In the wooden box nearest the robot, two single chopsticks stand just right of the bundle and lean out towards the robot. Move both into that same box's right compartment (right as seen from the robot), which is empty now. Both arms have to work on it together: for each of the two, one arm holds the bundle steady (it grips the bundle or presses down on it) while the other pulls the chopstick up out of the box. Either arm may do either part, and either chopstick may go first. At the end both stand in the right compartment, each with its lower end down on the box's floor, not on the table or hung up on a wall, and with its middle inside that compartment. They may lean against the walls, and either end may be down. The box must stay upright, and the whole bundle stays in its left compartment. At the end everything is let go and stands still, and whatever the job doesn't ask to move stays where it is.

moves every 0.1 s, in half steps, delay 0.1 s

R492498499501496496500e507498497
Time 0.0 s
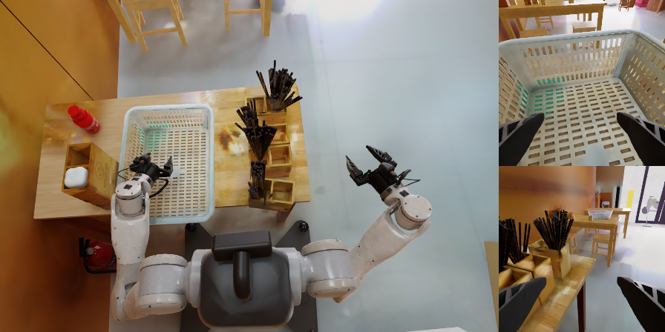C570 R587737348456526586589501545084e569759246 L409768359513558581599501483082e406751231

R468494497504482488500e524490486
R436494494507464479500e547478471
R407502484508450473500e565464461
R381512470508438475500e578450455
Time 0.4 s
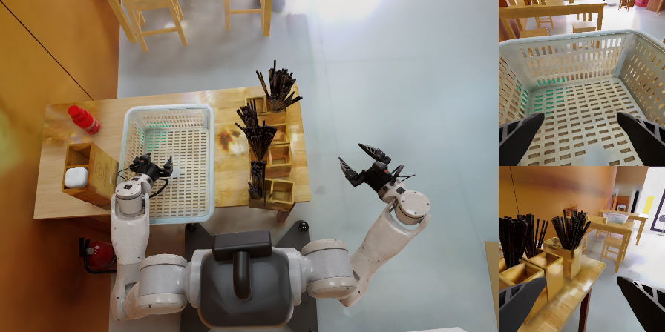C570 R572735346437528572571484568084e579753241 L409768359513558581599501483082e406751231

R364522449507428481500e586436457
R359532428504424488500e587426463
R366536411500426498500e581420472
R382534399495434507500e571418483
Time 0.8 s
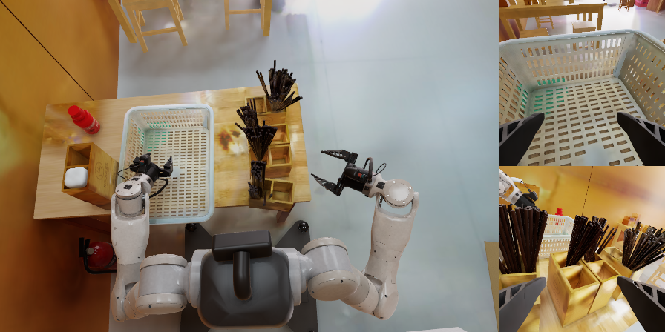C570 R547738333412529537531476592084e593742235 L409768359513558581599501483082e406751231

R400528398490444515500e562422491
R425522410487456518500e549432499
R448514429489470517500e534448505
R472510457492484511500e520470503
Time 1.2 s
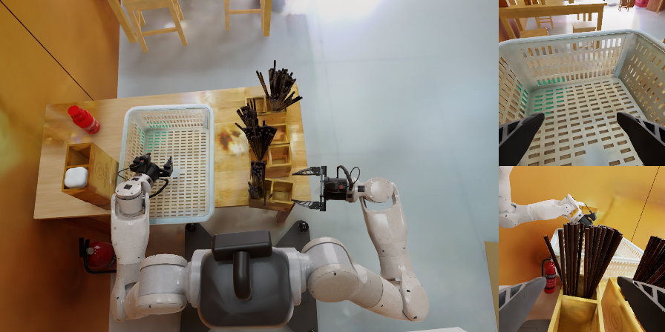C570 R530742315402518504501484599084e603728234 L409768359513558581599501483082e406751231

R489506482495492503500e508488503
R497502495
hold
hold
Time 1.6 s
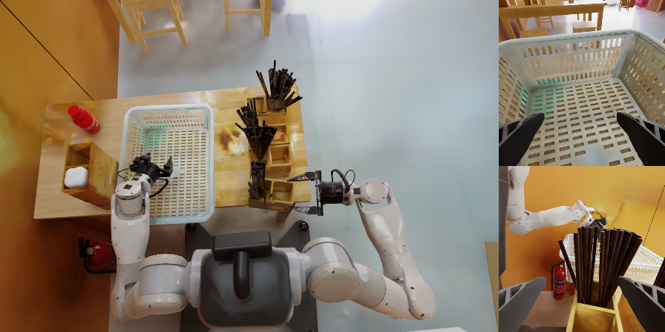C570 R529742313402517502499485599084e605726235 L409768359513558581599501483082e404750232

hold
L516454498503514496460
L531406497507528493460
L542384492511532494460
L557398484509534493460e444450508
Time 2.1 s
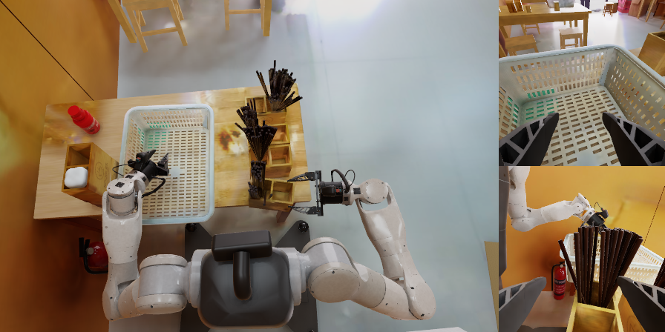C570 R529742313402517501499485599084e605726235 L417750357532553579593497464029e398745233

L572408481509534495471e448450506
L577418475509532495487
L589428471509534493500
L594434470509534493500
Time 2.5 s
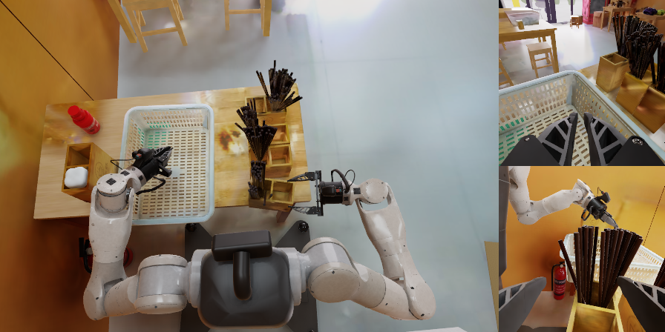C570 R529742313402517501499485599084e605726235 L434734352553546571581495442007e390738236

L585450473507528495500e471464508
L570464476507522495500e469460503
L562476477505522497500
L545484483502516498500
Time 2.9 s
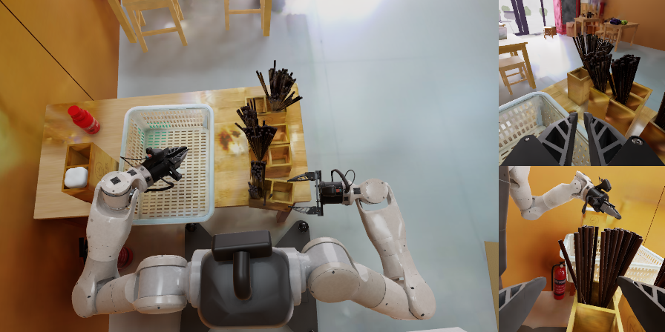C570 R529742313402517501499485599084e605726235 L448727347565541564571495430007e386733237

L547484483505514497500
L562482479505518495500e480470509
L570480476505522495500e474460514
L545488485504514499500
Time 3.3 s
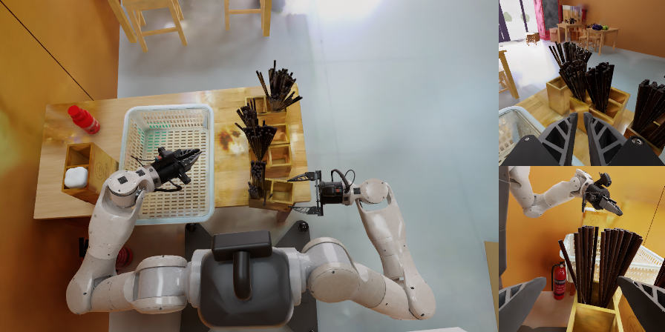C570 R529742313402517501499485599084e605726235 L460723343574537556561496421007e384730241

L547490483502514498500
L562490479505520497500
L570488476507522495500e490484529
L547492483505514497500e491484519
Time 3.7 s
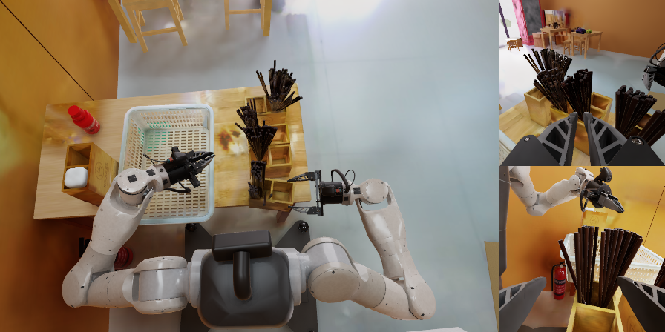C570 R529742313402517501499485599084e605726235 L471722340581533548552496414007e382728245

L547496483502514498500
L562498479505520497500
L570496476505522495500
L549498485503514496500
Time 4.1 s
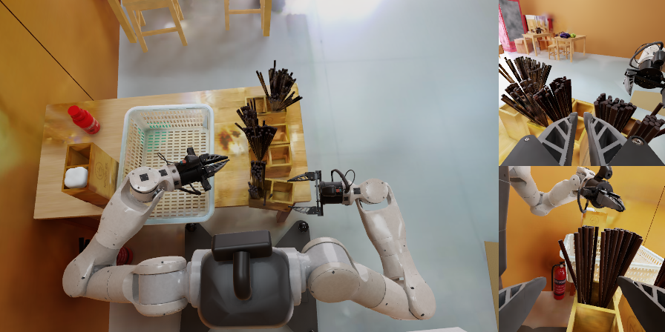C570 R529742313402517501499485599084e605726235 L483721335588530538540498408007e383728251

L547504487505514497500
L559508483505518495500
L568510480505520495500
L548506489503514496500
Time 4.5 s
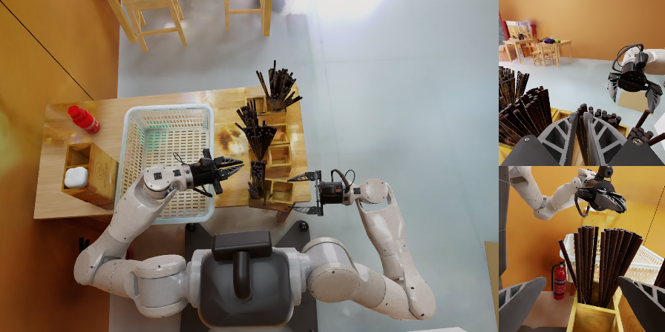C570 R529742313402517501499485599084e605726235 L494723332592527528529500404007e387733257

L539512494500506498500
L537518496
L536518491
L529512492
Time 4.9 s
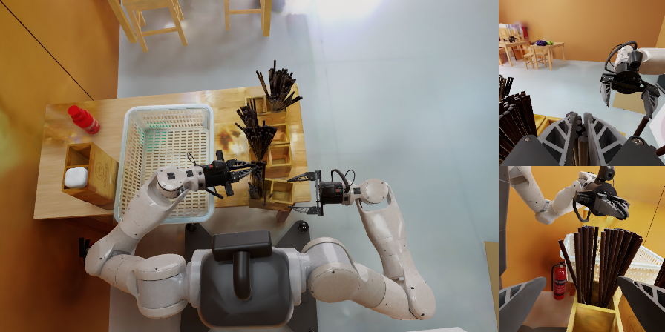C570 R529742313402517501499485599084e605726235 L502726331593526526527500404007e391737261

L523510493
L517508497
L509510497
L504512499
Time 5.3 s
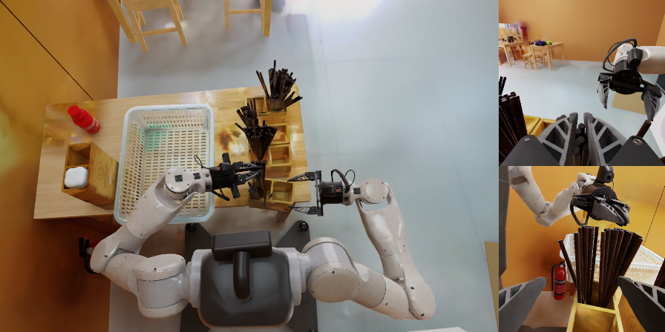C570 R529742313402517501499485599084e605726235 L505727330593526525526500404007e393739262

L502510500
L500510502
L500512502
L498514500
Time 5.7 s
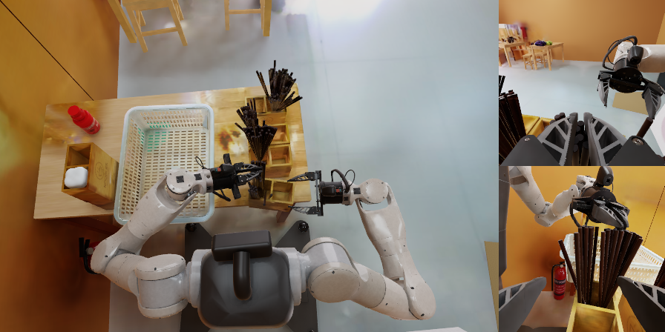C570 R529742313402517501499485599084e605726235 L506729330593526525526500404007e393739261

L498514500
L500510500
L498510500
L498510500
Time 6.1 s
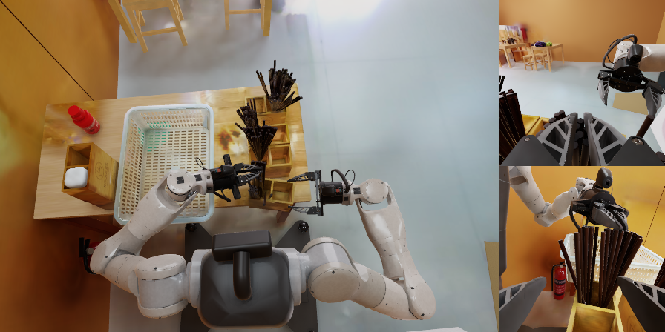C570 R529742313402517501499485599084e605726235 L506730330593525525526500403007e393739261

L498510500
L498510500
L498510500
L498510500
L498510500
L498510500
L498510500
L498510500
L498510500
L498508500
R488498498500500500460 L498508500
R478496497500500500460 L498510500
R472496496500500500467 L498510500
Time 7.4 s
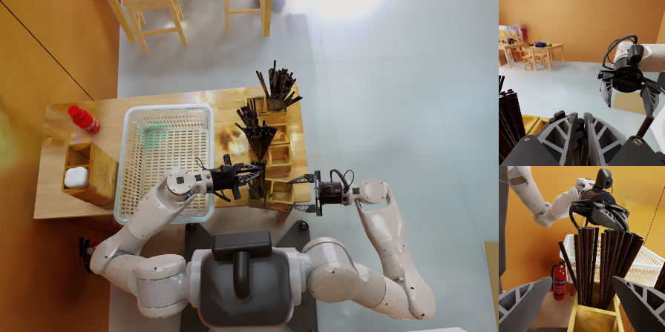C570 R527742313402517501499485599051e605726235 L506730330594525525526500403007e393739261

R472496496500500500486e512480504 L498508500
R470496495500500500492e513478506 L498510500
R471500493 L498510500
R470500495 L498508500
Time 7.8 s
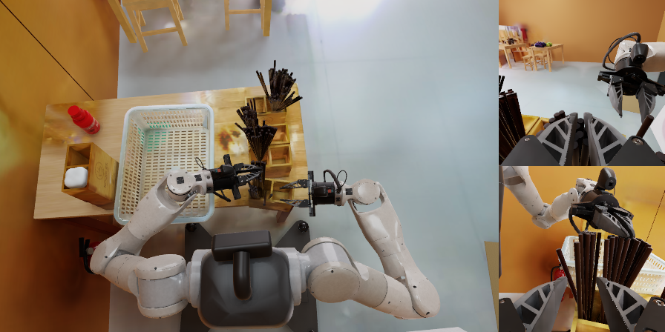C570 R520741312402517501499485599035e607724236 L506730330594525525526500403007e393739261

R472500498 L498510500
R472500498 L498510500
R472502498 L498510500
R470504497 L498508500
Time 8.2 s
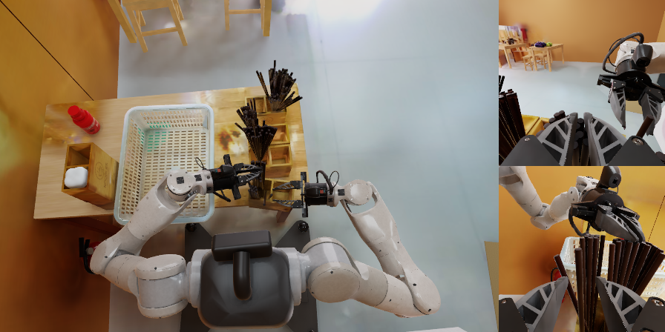C570 R514741312402517501499485599034e607724238 L506730330594525525526500403007e393739261

R480502499 L498510500
R486502500 L498510500
R488502502 L498508500
R492502501500500500466 L498508500
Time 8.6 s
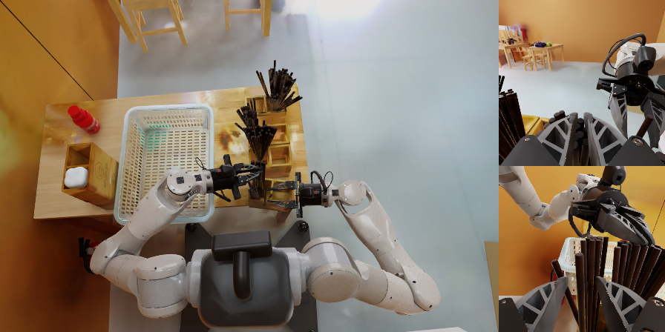C570 R512741312401517501499485599034e607724239 L506730330594525525526500403007e393739261

R498502502500500500466 L498510500
R500502502500502500480 L498510500
R500500502500502500494 L498510500
R500500502500500500494 L498510500
